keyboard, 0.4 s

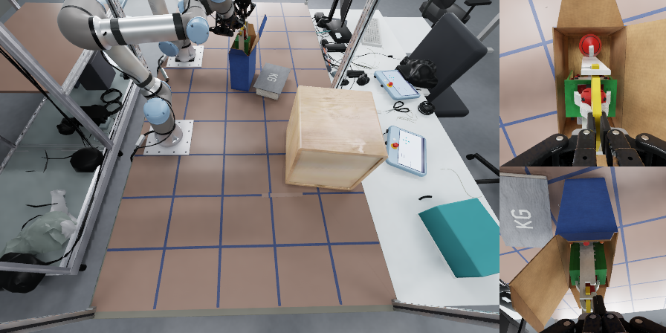R -69 581 1101, 15 77 63, -97 0 23, 0. L -24 615 1244, 1 100 -1, 97 -1 -24, 8. Camera 993, 2 87 49, 100 -2 0

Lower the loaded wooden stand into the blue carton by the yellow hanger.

L> f23 x8
